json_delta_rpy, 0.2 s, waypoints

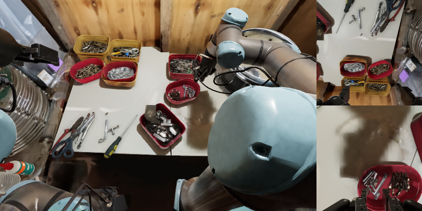R 534 -207 126, -5 15 -99, -32 93 16, 31. L 380 307 422, 48 -1 -88, 1 100 0, 87. Camera 74 10 762, 45 -3 -89, -2 -100 2

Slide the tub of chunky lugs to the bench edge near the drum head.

{"right": {"position": {"x": -60.4, "y": 60.6, "z": -5.8}, "rotation": {"roll": -2.2, "pitch": -0.9, "yaw": 8.3}, "grip": 0.34}}
